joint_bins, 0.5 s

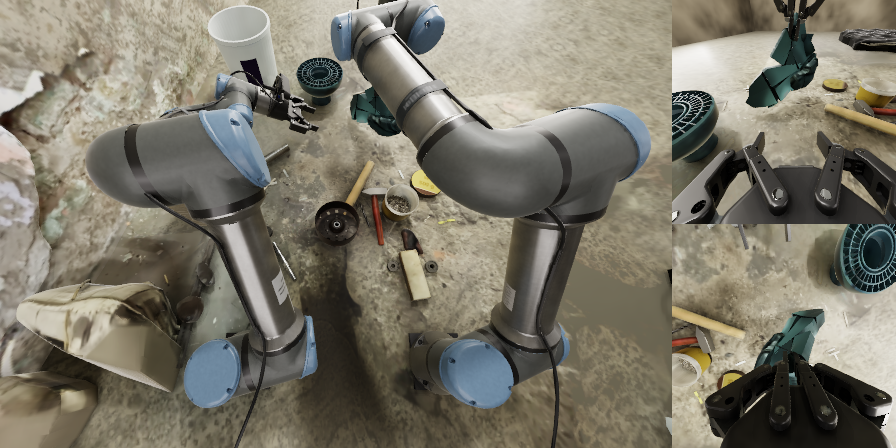R joints -69 -129 -55 -81 88 -68, 783 -117 218, 11 0 -99, 99 -4 10, 10. L joints -75 -132 -81 -65 32 99, 763 90 117, 15 -84 -52, -99 -17 -1, 79. Camera 77 14 769, 40 0 -92, 0 -100 0

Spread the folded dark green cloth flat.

126 129 124 137 132 85 1 125 125 123 144 125 119 229
